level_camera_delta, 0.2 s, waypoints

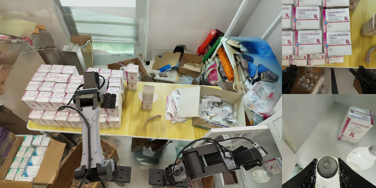R 603 869 189, 81 53 23, 35 -13 -93, 32. L -166 669 396, 1 88 47, 100 2 -6, 92. Camera 970, 2 84 55, 100 -2 0

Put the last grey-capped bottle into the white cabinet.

R552485507502509491468 L500500500500500500499
